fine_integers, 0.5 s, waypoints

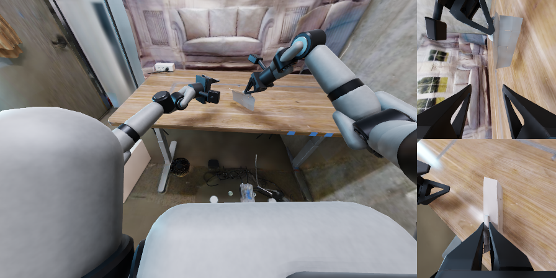R 622 -137 120, 43 46 -78, 57 -81 -15, 8. L 639 1 130, 59 -80 -13, -14 5 -99, 54. Base. Camera 62 55 387, 70 -3 -71, -2 -100 2
62216,-13651,12049,-25749,-7462,-8188,831,63854,121,13025,-7483,19879,-17944,5373,0,0,0

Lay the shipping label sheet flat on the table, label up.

61652,-11373,13227,-25032,-8553,-8017,0,63743,-364,13144,-6956,20090,-17931,5362,0,-3,-4
